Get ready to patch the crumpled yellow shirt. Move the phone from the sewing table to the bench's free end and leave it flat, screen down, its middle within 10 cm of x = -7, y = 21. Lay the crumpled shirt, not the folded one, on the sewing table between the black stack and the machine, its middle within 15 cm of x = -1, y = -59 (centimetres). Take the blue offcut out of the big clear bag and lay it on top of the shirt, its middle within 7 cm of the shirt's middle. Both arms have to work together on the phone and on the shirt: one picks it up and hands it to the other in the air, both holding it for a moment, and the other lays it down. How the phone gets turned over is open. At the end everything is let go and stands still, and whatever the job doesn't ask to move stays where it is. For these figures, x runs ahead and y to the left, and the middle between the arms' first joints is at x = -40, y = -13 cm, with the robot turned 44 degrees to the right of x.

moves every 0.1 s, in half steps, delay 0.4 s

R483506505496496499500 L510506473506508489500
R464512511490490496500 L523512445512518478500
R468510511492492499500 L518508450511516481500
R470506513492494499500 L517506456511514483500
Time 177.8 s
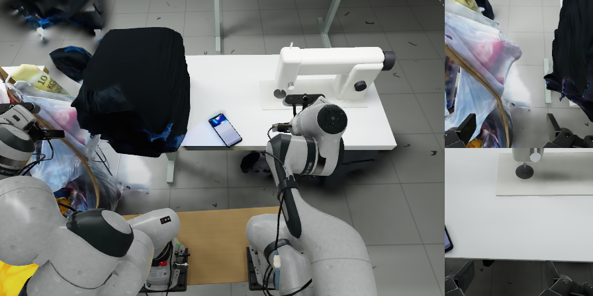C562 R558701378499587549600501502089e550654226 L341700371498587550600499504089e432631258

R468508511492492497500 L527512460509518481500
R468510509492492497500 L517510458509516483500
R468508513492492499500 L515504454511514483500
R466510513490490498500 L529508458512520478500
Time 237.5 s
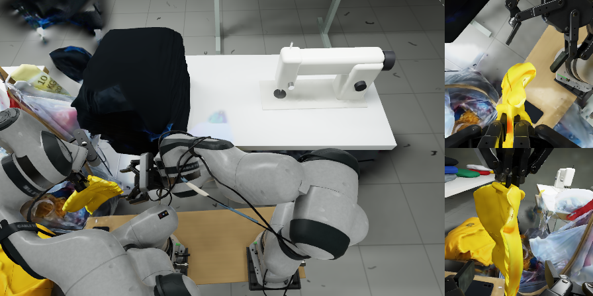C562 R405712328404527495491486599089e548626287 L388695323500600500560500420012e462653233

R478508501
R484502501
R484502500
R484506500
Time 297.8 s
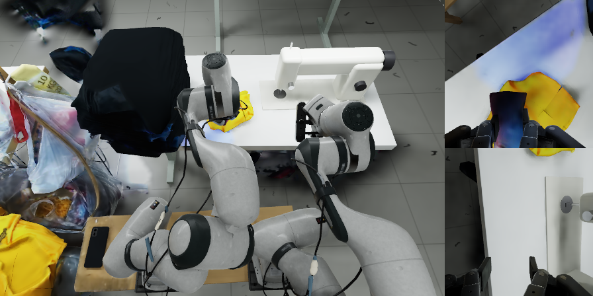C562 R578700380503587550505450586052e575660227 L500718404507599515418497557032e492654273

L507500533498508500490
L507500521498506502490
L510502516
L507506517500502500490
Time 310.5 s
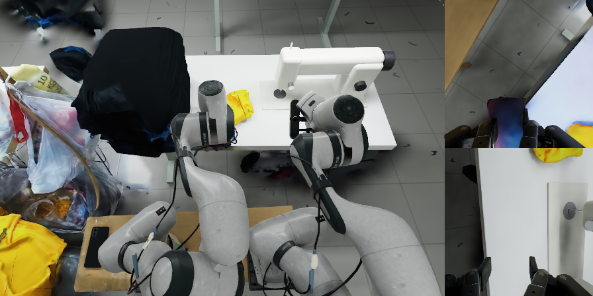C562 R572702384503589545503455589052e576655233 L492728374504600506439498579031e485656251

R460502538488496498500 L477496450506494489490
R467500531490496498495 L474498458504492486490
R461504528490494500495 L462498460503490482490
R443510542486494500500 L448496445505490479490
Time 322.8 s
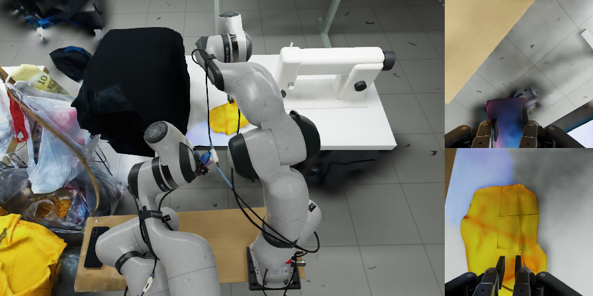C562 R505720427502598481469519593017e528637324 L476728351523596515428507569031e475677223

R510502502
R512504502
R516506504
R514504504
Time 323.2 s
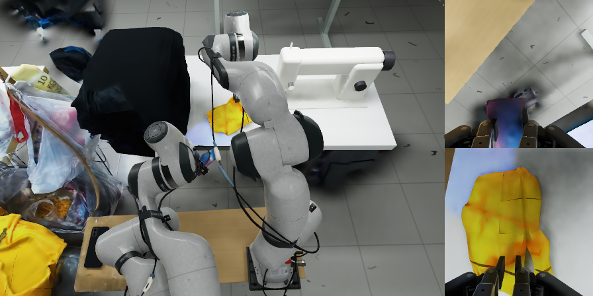C562 R512720428502598481469519593017e529637324 L476728351523596515428507569031e475677223

R514506504
R514508502
R512506504
R504500503
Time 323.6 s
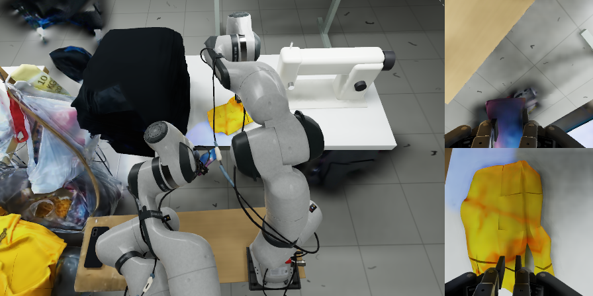C562 R514722428502598481469519593017e530637324 L476728351523596515428507569031e475677223

hold
hold
hold
hold
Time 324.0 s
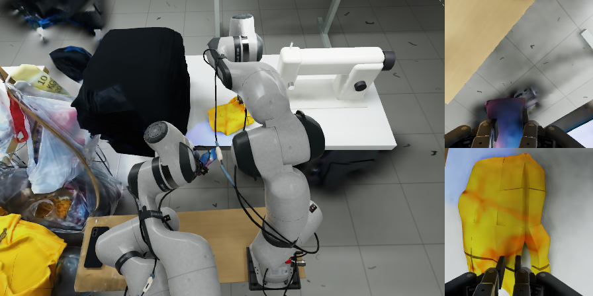C562 R516723428502598481469519593017e530637324 L476728351523596515428507569031e475677223

hold
hold
hold
hold
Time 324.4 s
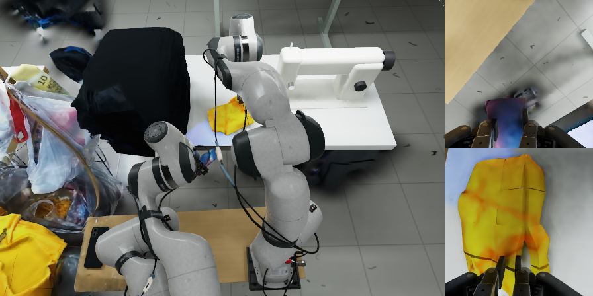C562 R516723429502598481469518593017e530637324 L476728351523596515428507569031e475677223

R503500494
R504504488
R504508486
R502510490
R501510492
R501510494
R501508494
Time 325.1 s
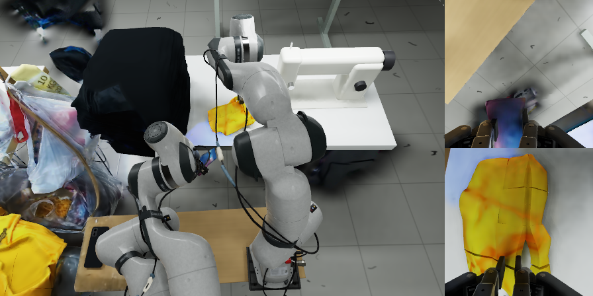C562 R516723427502598481469518593017e531636323 L476728351523596515428507569031e475677223

R501508496
R501508496
R501508496
R501508496
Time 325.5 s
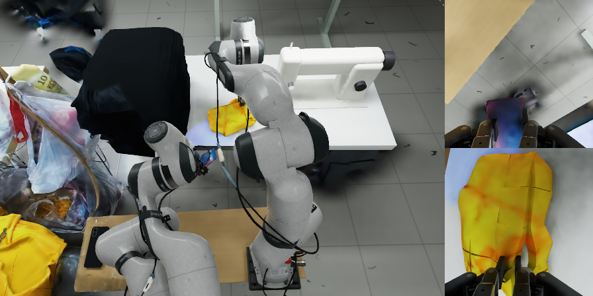C562 R517725426502598482469518593017e532635322 L476728351523596515428507569031e475677223

R500508498
R500510498
R500510498
R501508496
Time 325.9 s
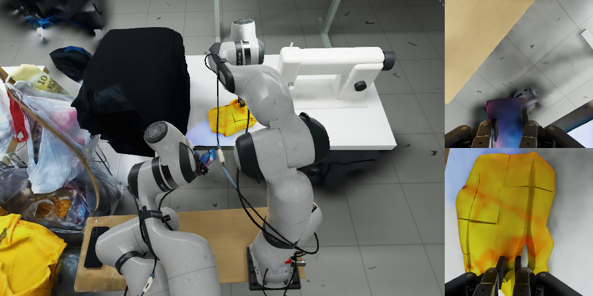C562 R517726426502598482469518593017e532635322 L476728351523596515428507569031e475677223

R501506496
R501508496
R501508496
R501510496
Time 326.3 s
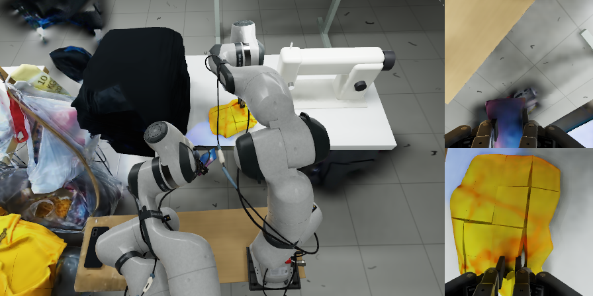C562 R517727425502598482469518593017e532635322 L476728351523596515428507569031e475677223

R501510494
R501510494
R501510494
R501510494
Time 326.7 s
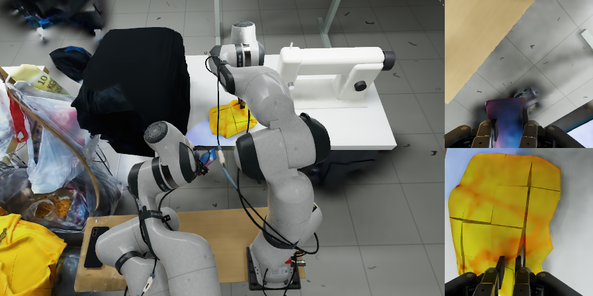C562 R517728425502598482469518593017e532635321 L476728351523596515428507569031e475677223

R501510494
R501510494
R501510494
R501510494
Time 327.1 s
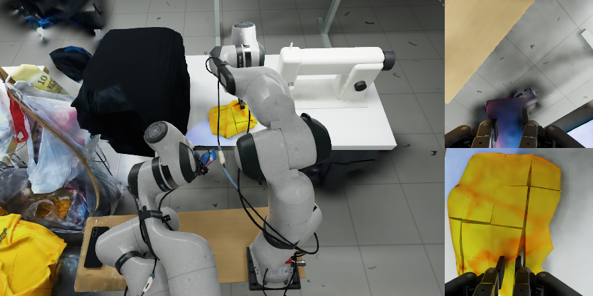C562 R517728425502598482469518593017e532635321 L476728351523596515428507569031e475677223

R501510494
R501510494
R501510496
R501510496
R501510496
R500500500
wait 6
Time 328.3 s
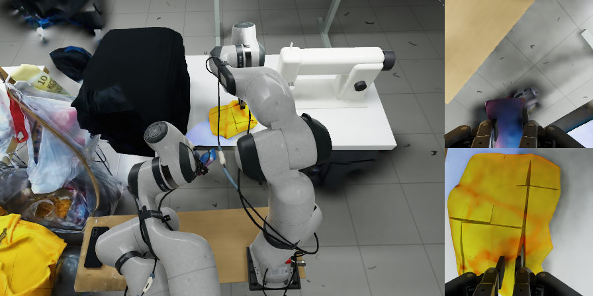C562 R518728424502598482469518593017e533634321 L476728351523596515428507569031e475677223

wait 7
R500484500
R500466500
R477462503500500500495
R457468505500500500495
R436488508500500500491
R437496513500500500495
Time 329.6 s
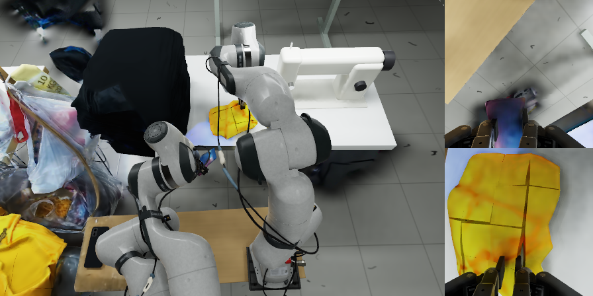C562 R518727424502598482469518593017e532635321 L476728351523596515428507569031e475677223

R462498508
R469494505500500500495
R469494503502500502494
R463494506
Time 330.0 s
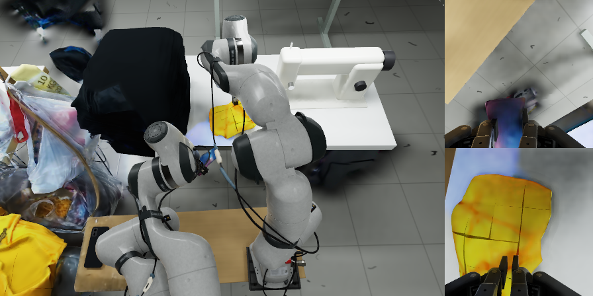C562 R509723426502598481469518593009e530636322 L476728351523596515428507569031e475677223

R471496506
R483496505
R490502502
R492506501
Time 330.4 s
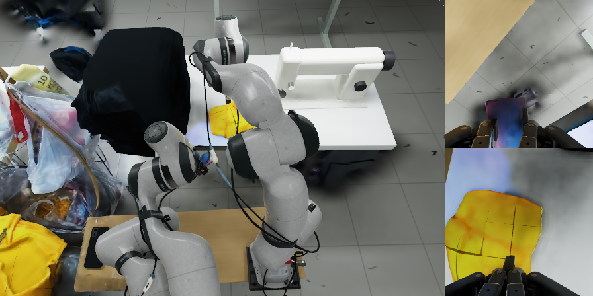C562 R502723427502598482468518593001e527637324 L476728351523596515428507569031e475677223

R491508503
R490508502
R490508502
R492506501
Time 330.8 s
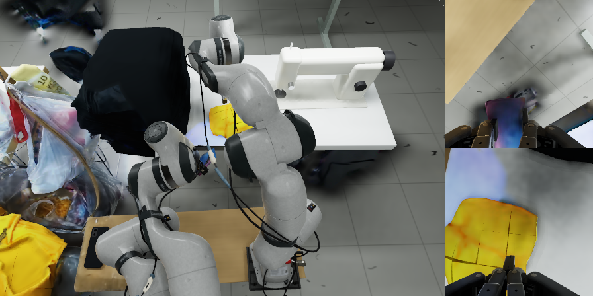C562 R499724427502598482469518593001e526638325 L476728351523596515428507569031e475677223

R494502501
R496496501
R496494501
R496494501
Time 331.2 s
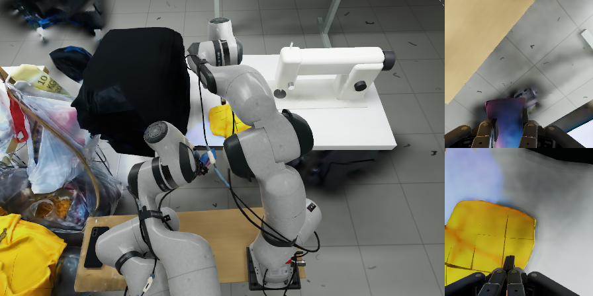C562 R497726428502598482469518593001e525639326 L476728351523596515428507569031e475677223

R498496500
hold
hold
hold
hold
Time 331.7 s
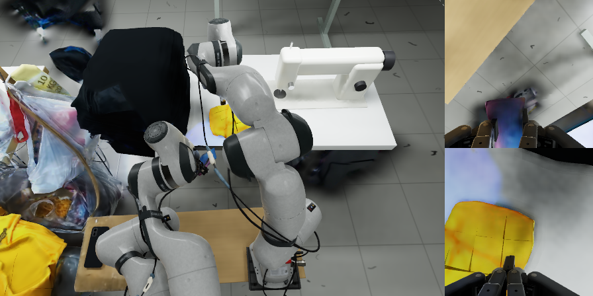C562 R497726428502598482469518593001e525639326 L476728351523596515428507569031e475677223

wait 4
R500510500498502498498
R500520500
R500528502
R499526504
R500518502
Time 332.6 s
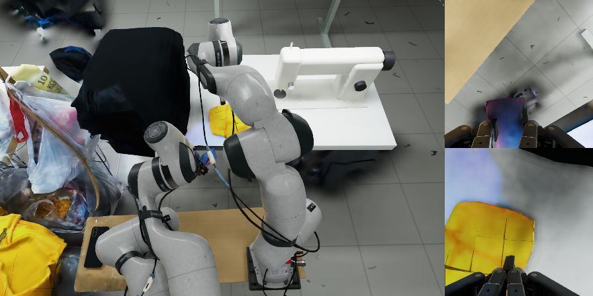C562 R497726427502598482469518593001e525639326 L476728351523596515428507569031e475677223

R500514502
R500512502
R500508502
R500506502
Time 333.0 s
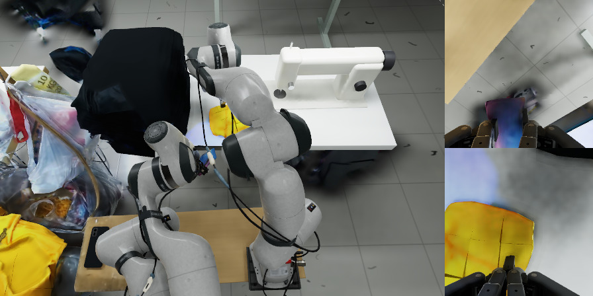C562 R497731427503598481470519593001e524640326 L476728351523596515428507569031e475677223

R500504502
R497504506
R496502510
R496500516
